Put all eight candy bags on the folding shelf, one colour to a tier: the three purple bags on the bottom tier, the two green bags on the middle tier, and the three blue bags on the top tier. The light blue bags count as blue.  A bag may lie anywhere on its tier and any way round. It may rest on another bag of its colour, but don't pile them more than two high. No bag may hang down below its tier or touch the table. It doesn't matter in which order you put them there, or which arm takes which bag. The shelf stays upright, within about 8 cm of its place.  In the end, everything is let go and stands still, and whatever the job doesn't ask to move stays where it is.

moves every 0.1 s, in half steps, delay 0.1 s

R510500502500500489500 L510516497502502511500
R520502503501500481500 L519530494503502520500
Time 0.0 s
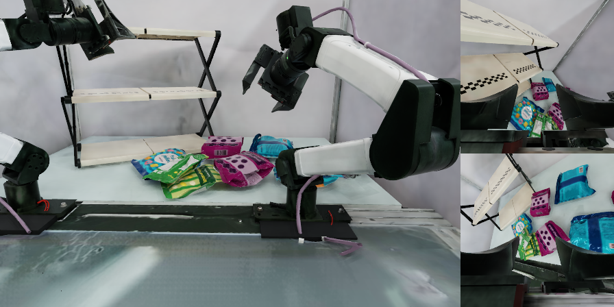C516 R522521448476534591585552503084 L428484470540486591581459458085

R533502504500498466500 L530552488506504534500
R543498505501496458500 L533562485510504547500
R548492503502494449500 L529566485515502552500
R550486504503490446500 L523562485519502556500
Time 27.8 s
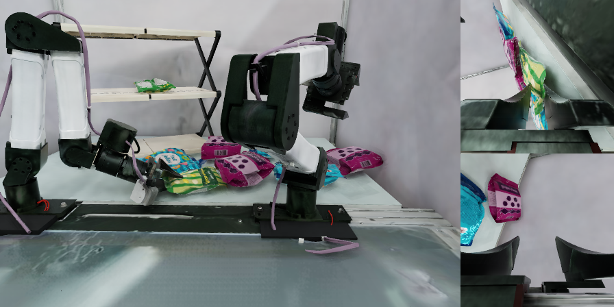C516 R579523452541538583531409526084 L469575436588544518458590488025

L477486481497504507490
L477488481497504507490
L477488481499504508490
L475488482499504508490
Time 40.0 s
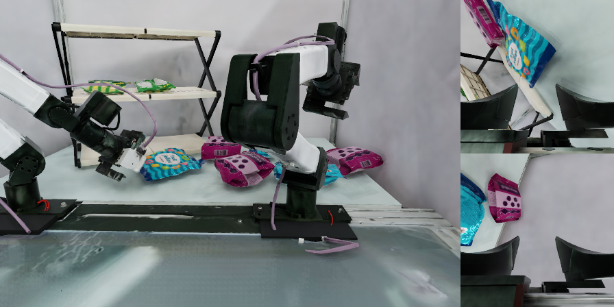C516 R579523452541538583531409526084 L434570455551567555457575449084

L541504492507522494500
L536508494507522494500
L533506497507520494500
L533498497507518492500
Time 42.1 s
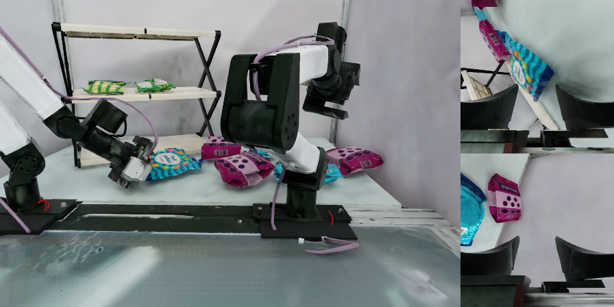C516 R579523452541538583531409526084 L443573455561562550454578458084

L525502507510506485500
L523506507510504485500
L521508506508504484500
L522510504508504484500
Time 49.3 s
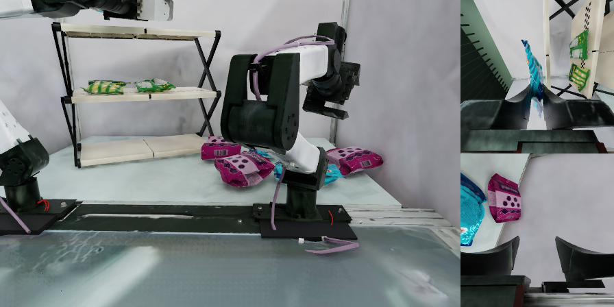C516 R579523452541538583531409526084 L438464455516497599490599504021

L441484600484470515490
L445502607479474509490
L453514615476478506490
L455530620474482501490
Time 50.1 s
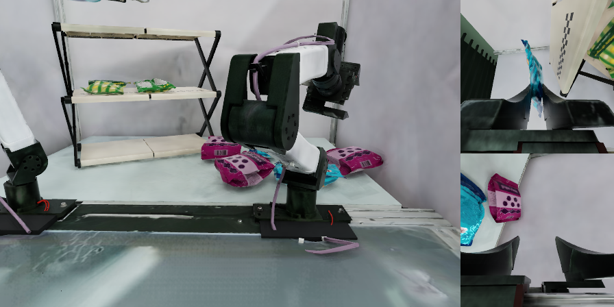C516 R579523452541538583531409526084 L406452486470508595498600491021

L465562606480488486490
L480568589481494489490
L491570576485498490490
L500562558488500491490
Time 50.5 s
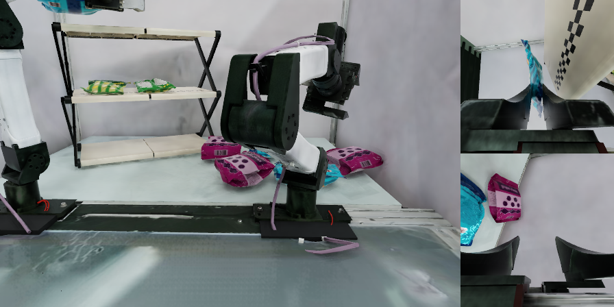C516 R579523452541538583531409526084 L398458500460518590503598482021

L502550546493502491490
L504540534494502493490
L507534528496502494490
L510538525493502495490
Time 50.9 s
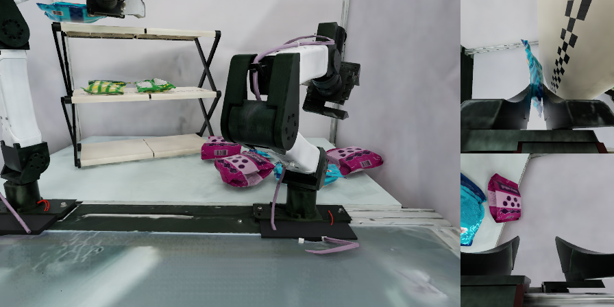C516 R579523452541538583531409526084 L397462504460521589506598480021

L514544526491504496490
L513548528488504498514
L515550529487504500500
L514548526489504500514
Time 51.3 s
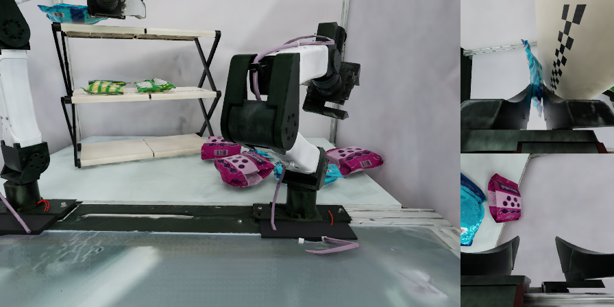C516 R579523452541538583531409526084 L397463504461522589506598479027

L514548526487504500500
L512550526487504500512
L512550526487502500512
L512550526487502500509
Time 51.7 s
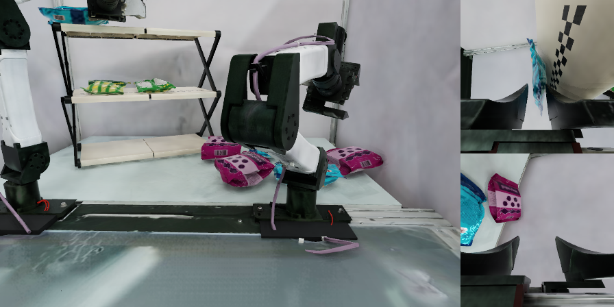C516 R579523452541538583531409526084 L397462504461522589506598479041

L512550526487502500500
L512550526487504500500
L512550526487502500500
L512550526487504500500
L514548525487504500500
L512548524487504500500
L512548524487504500500
L512548524487504500500
L513548522487504500500
L515548523487504500500
L513546522489504500500
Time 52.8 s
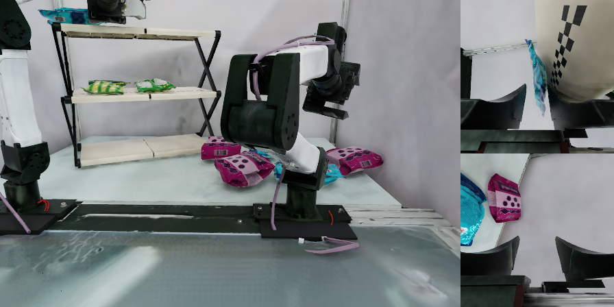C516 R579523452541538583531409526084 L397463505461522589506597479046

L513542518490504498500
L511540515490504498500
L510534514492504499500
L510534514492502499500
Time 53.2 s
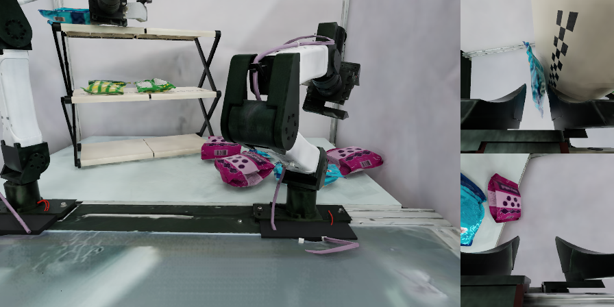C516 R579523452541538583531409526084 L398464506461523589506597477046

L510534514492502499500
L510534514492502499500
L510534514492502499500
L510534514492502499500
L508534512492502499500
L507532511492502499500
L507530509491502501500
L505530508489502502500
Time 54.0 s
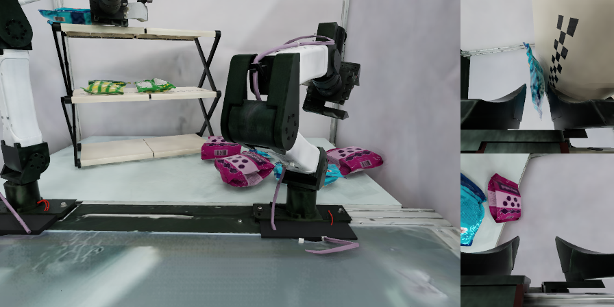C516 R579523452541538583531409526084 L398465506461522589508597479046

L504528506488502504500
L504528506488502504500
L504528506488502504500
L504528506488502504500
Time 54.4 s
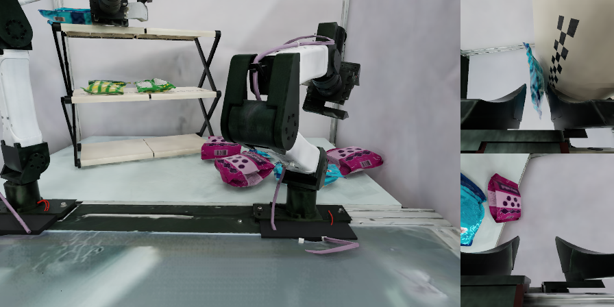C516 R579523452541538583531409526084 L398465506461522589509597479046

L515520482489502507509
L525512456493502508509
L539514431491504507516
L543520409489502507511
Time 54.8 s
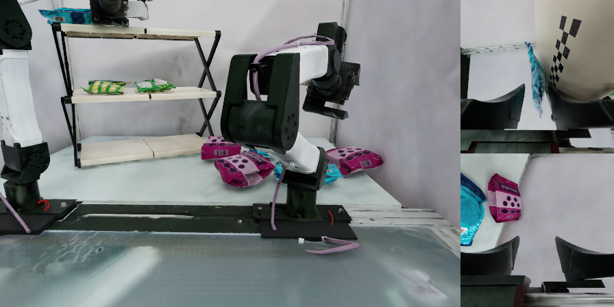C516 R579523452541538583531409526084 L400464505461521590509598481054

L536518404489500507507
L535532413489506507510
L536546420489514507509
L540556427489520507508
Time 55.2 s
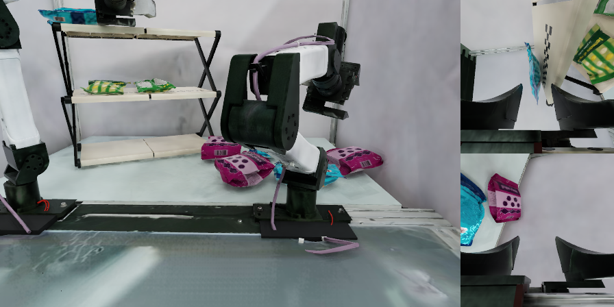C516 R579523452541538583531409526084 L408464493465521591508598481067

L553572443486526508510
L553562456493528502509
L551556459497528497507
L533530470503522493500
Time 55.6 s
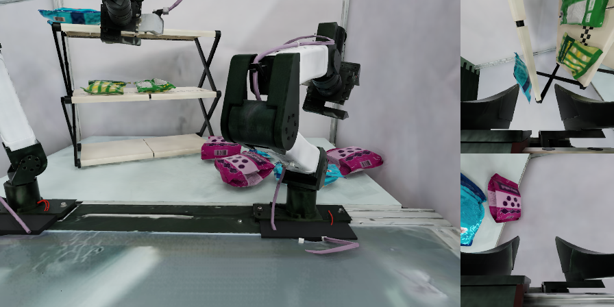C516 R579523452541538583531409526084 L417477485477527593498596471079

L538526474504524489505
L545532476504526489505
L557548472504532491500
L547532477503526493500
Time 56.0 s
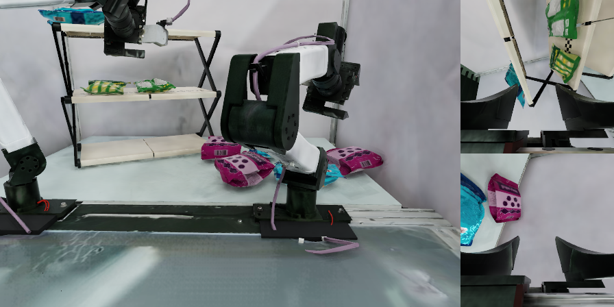C516 R579523452541538583531409526084 L423485481488529595497596471084

L549530478503528493500
L549528478503528493500
L557544472502534494500
L547530477502528494500
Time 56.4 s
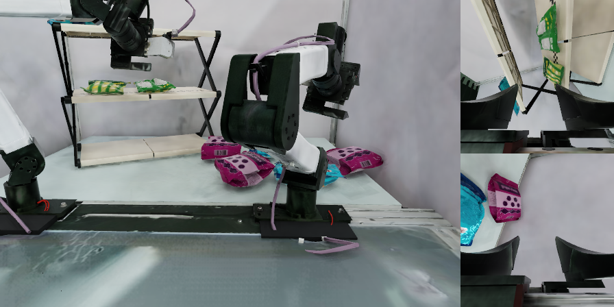C516 R579523452541538583531409526084 L430494478500530595494595470084

L551530478502528494500
L553530479503530493500
L559544473502534494500
L548530475502528494500
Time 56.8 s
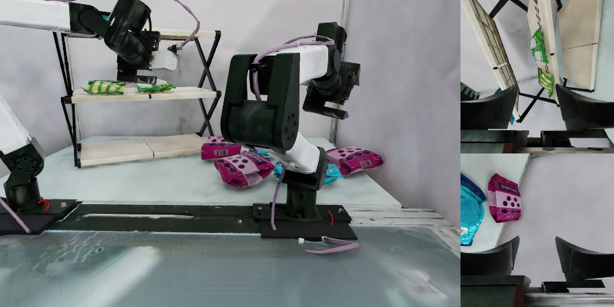C516 R579523452541538583531409526084 L437503475513532594491595469084

L551526477503528493500
L554528475504530491500
L562542470503536493500
L550530474502530494500
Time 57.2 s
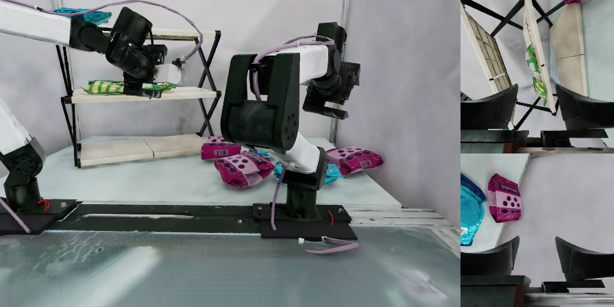C516 R579523452541538583531409526084 L444512472524533591487594469084

L552524475503530493500
L557524474504532491500
L566542467503536493500
L553530473502530494500
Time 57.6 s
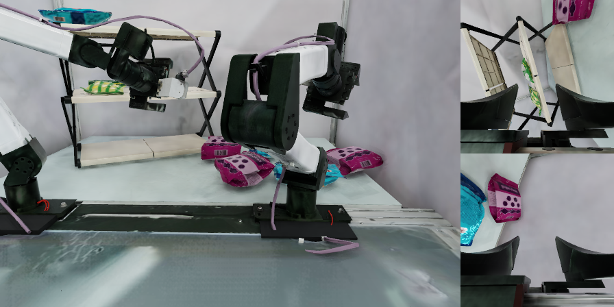C516 R579523452541538583531409526084 L451521469536535586484594469084

L557528472502532494500
L562532472503532493500
L568550466502538494500
L558540470501532496500
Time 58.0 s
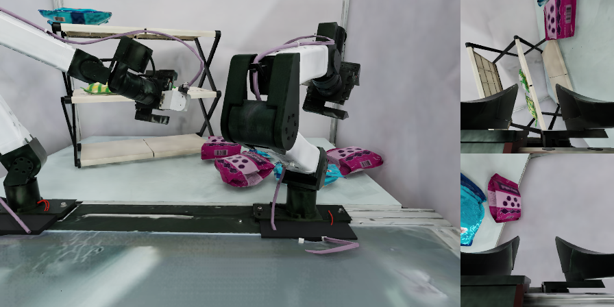C516 R579523452541538583531409526084 L457528465548535581481594470084

L558534470502532494500
L563528468503534493500
L570542462503538493500
L557534468501532496500
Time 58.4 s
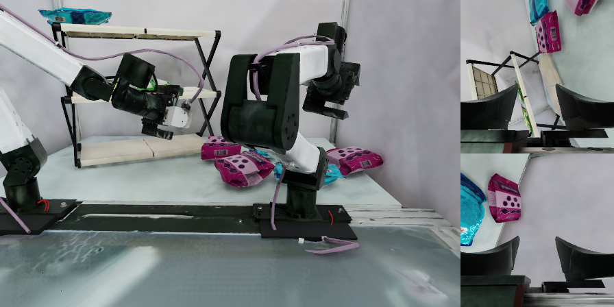C516 R579523452541538583531409526084 L463538462558537573477593471084

L559532467502532494500
L562528466504534491500
L570542460504540491500
L556532465502534494500
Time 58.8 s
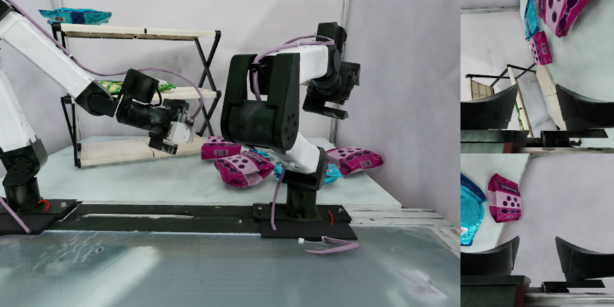C516 R579523452541538583531409526084 L470547458566539564472592473084

L558526464503534493500
L563520462504536489500
L570538456504540491500
L555532461503534493500
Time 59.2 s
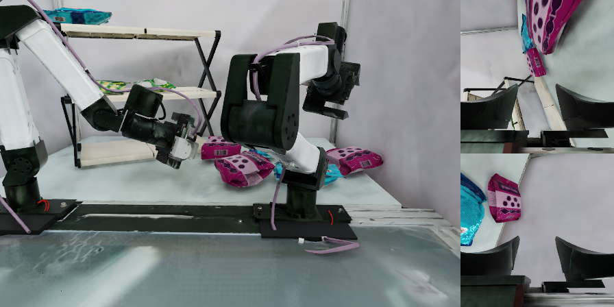C516 R579523452541538583531409526084 L476556455574540554469591475084

L555528461504534491500
L559516462505534487500
L561524463504536489500
L552524464503532493500
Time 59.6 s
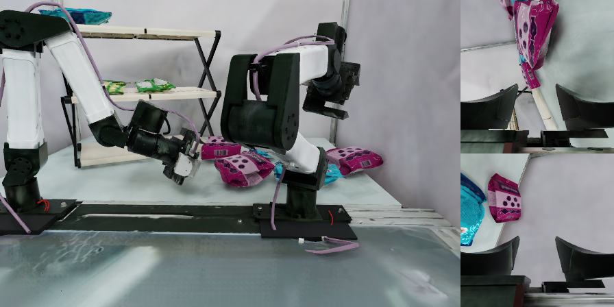C516 R579523452541538583531409526084 L482566451580542543465591477084

L547510471504528491500
L545498476505524487500
L542494479505522487500
L539498481504520491500
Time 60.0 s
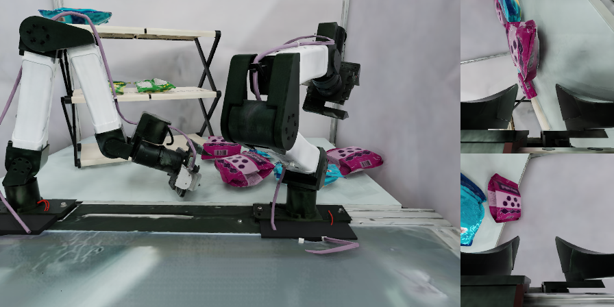C516 R579523452541538583531409526084 L486571448584541535463591481084

L532504482501518496500
L530510483501516498500
L527516485500516500500
L525522486499514502500
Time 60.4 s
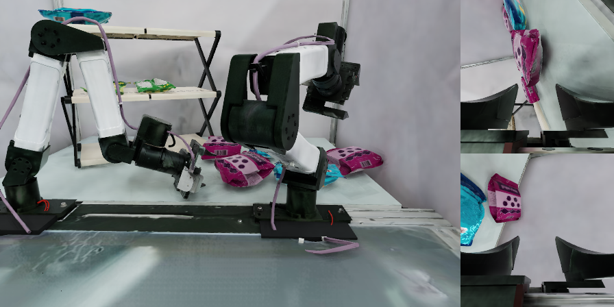C516 R579523452541538583531409526084 L489571447587537532466593484084

L520524486496514505500
L514524486495512507500
L507524486495510509500
L505524487495508509500
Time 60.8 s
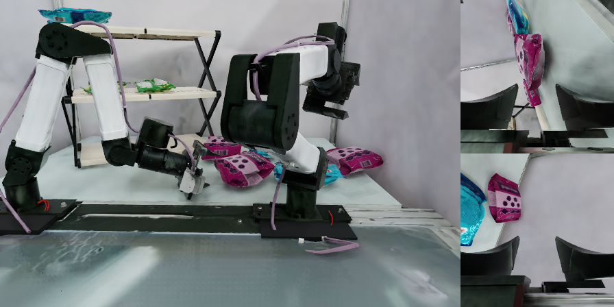C516 R579523452541538583531409526084 L491571447589534530468594486084

L505524487495508509500
L505524487495508509500
L505524487495508509500
L505524487495508509500
L505524487495508509500
L505524487495508509500
L502524490495506509500
L499524491495504509500
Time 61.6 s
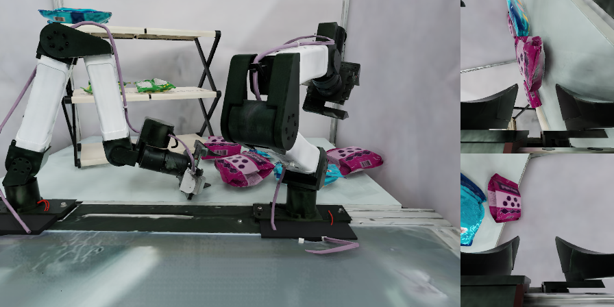C516 R579523452541538583531409526084 L492571447590534528468594487084

L497524490495504509500
L497524490495504509500
L514524497495504509500
L532524501495504509500
L548522507495502509500
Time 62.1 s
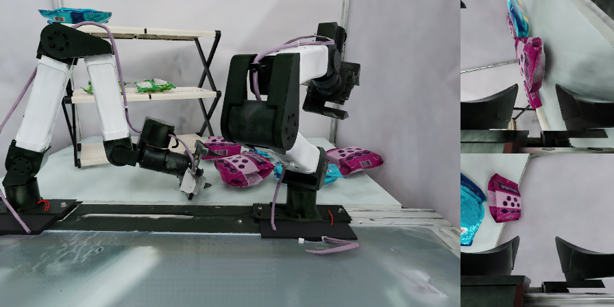C516 R579523452541538583531409526084 L494571447590534527468594488084

L552524511495500509500
L549524512494500511500
L549524512494500511500
L541524509494500511500
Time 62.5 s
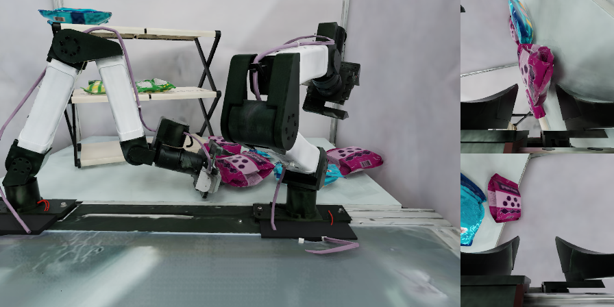C516 R579523452541538583531409526084 L503571449590534526468594488084

L535526509494498511500
L518526504494498511460
L504526500495498509460
L499518497495498507460
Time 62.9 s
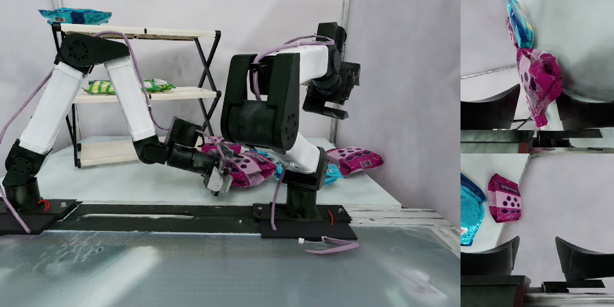C516 R579523452541538583531409526084 L508573450590536526466593487067

L501504498497498503460
L501502498497498501460
L501502498497498501460
L501502498497498501460
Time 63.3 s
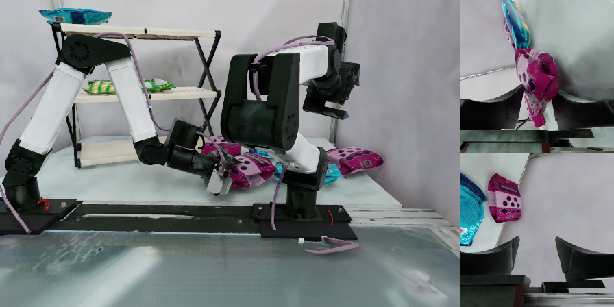C516 R579523452541538583531409526084 L508574450589537526465593487058

L494468500501494498490
L487432500503490493490
L466392504505482487490
L448354508510474478490
L428334520516464470490
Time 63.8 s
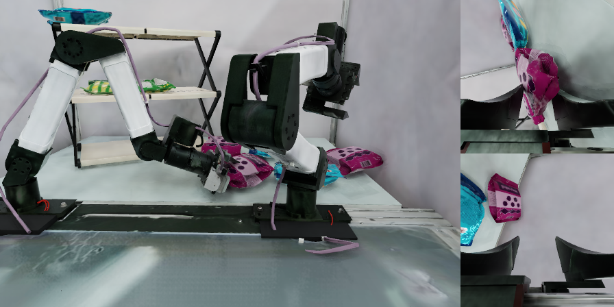C516 R579523452541538583531409526084 L504573450587542527461590483058

L423314533522456459490
L451332535522464457490
L475364531521472461490
L498392523517482466490
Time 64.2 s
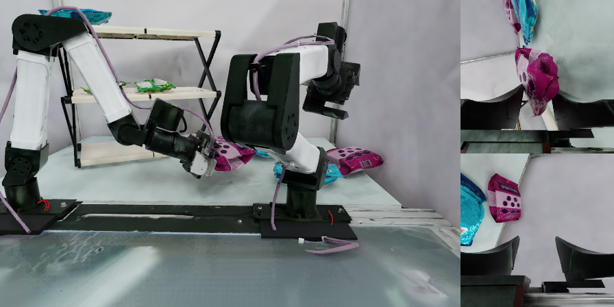C516 R579523452541538583531409526084 L493562451583539540466592481058

L503410514516488470490
L507410511514492469490
L507410509514492469490
L509408510514494469490
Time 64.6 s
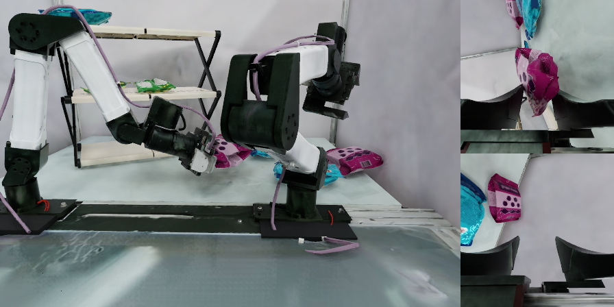C516 R579523452541538583531409526084 L492561452582538543467592481058

L509408510516494470490
L509408510516494470490
L509408510516494470490
L509408510516494470490
L509408510516494470490
L509408510516494470490
L509410510516494470490
L512412509513496471490
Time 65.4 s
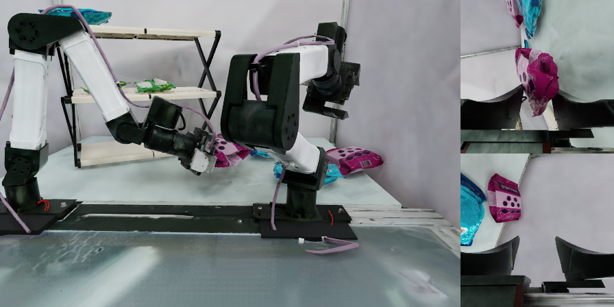C516 R579523452541538583531409526084 L492560453582537544468593481058

L512426507512496474490
L511444504510498480490
L511454504509498482490
L511454504509500482490
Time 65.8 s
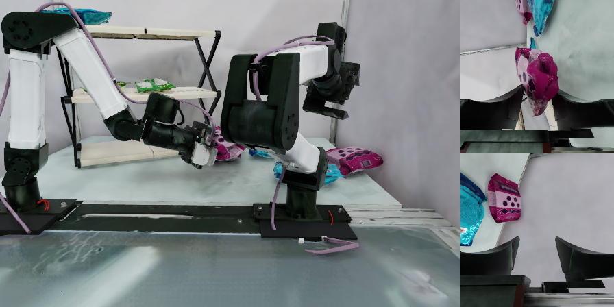C516 R579523452541538583531409526084 L492555453582533546472594483058

L511454504507500481490
L511454504507500481490
L511456504506500483490
L511456504506500483490
L511456504506500483490
L511456504506500483490
L479456522509488482490
L446458542509476482490
L407462561511462483490
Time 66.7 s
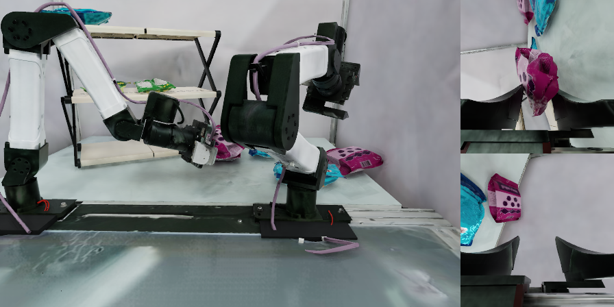C516 R579523452541538583531409526084 L491554453582531547474595483058

L378470580509452486490
L362478594509444486490
L359482597509442488490
L361486593509442488490
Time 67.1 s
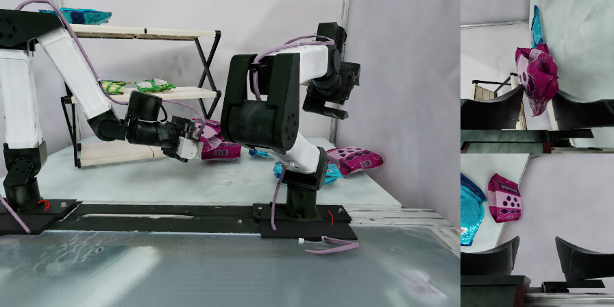C516 R579523452541538583531409526084 L474552463572526565480596483058

L363488592507442488490
L362490589507442488490
L363492587507442488490
L361496585507442488490
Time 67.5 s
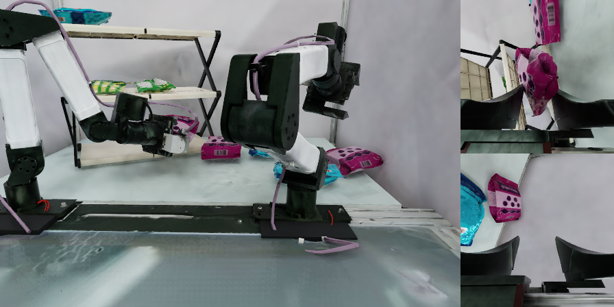C516 R579523452541538583531409526084 L454552477551523583486597481058

L360500582508444490490
L358506582505444491490
L360516578505444493490
L359528575501446496490
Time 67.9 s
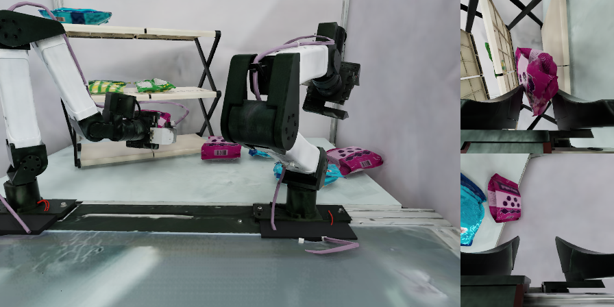C516 R579523452541538583531409526084 L433550490526518595496598482057

L364528573501446496490
L368524572502448494490
L376516575507450492490
L392514573510456491490
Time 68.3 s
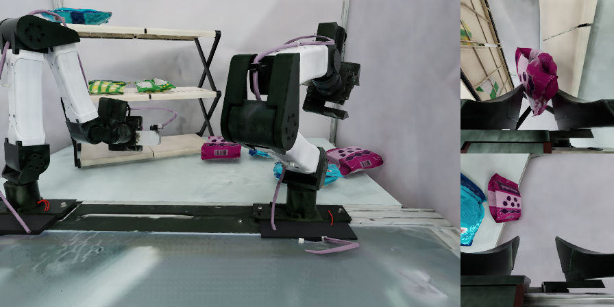C516 R579523452541538583531409526084 L410556500498521598499598479057

L404520569509462493490
L428530554504470495490
L446538546500478496490
L467536537500486496490
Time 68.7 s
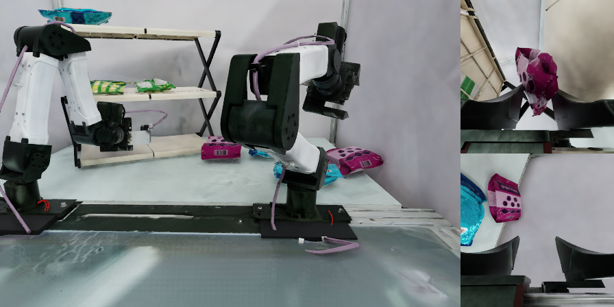C516 R579523452541538583531409526084 L396560509480520596504598481057

L478532530501490496490
L487522523501494496490
L492512516504494495490
L493508512501496496490
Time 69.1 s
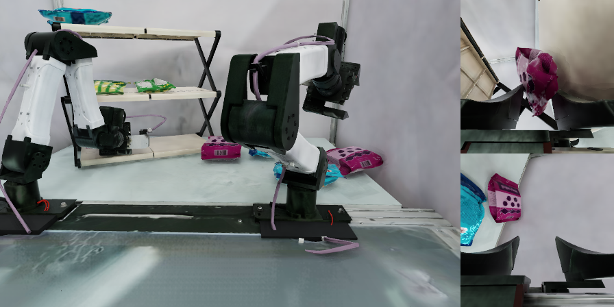C516 R579523452541538583531409526084 L393564512476522595505598479057

L494514511
L493518508499496497514
L493522508496496499505
L493522508496498499515
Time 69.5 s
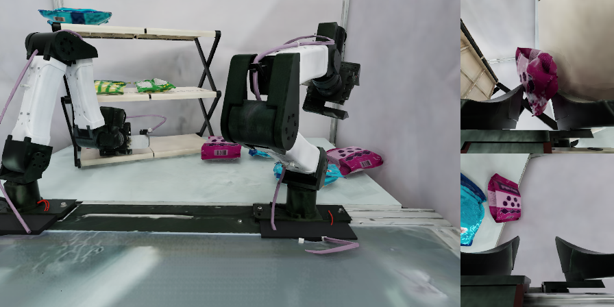C516 R579523452541538583531409526084 L393564512476522595505598479061

L492526505494498500506
L493532502491498501518
L491536501489498502512
L491538501489498502509
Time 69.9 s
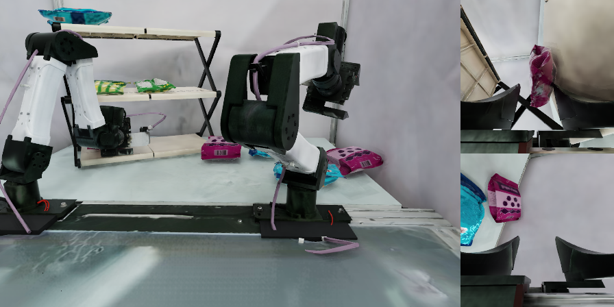C516 R579523452541538583531409526084 L394562513476518595507598483078

L492544499484500503500
L492546499484500503500
L492546499484500503500
L492546499484500503500
L492546499484500503500
L492546499484500503500
L492546499484500503500
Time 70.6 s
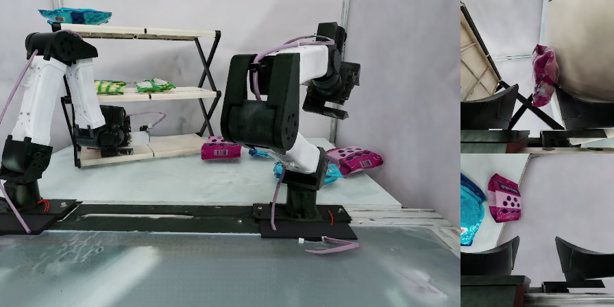C516 R579523452541538583531409526084 L393562514475517595507598484082

L494544498484500503500
L496544492484500503500
L497544490485500501500
L497544490485500501500
